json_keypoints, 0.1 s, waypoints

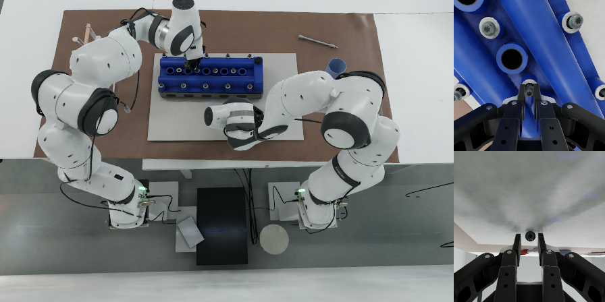R 293 -204 26, 21 -73 -65, 96 27 0, 24. L 509 115 115, -2 0 -100, -85 53 2, 12. Camera -181 -22 1149, 29 0 -96, 0 -100 0
{"right": {"points": [268.0, -115.7, 103.4, 271.2, -209.8, 25.7, 314.0, -197.7, 25.6]}, "left": {"points": [512.0, 114.3, 235.4, 495.8, 123.1, 115.7, 523.1, 106.0, 115.1]}}

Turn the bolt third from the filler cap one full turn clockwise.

{"right": {"points": [268.2, -115.6, 103.9, 271.9, -209.9, 26.5, 314.9, -197.8, 26.6]}, "left": {"points": [507.9, 110.8, 234.5, 503.7, 121.3, 114.6, 512.1, 102.9, 114.4]}}
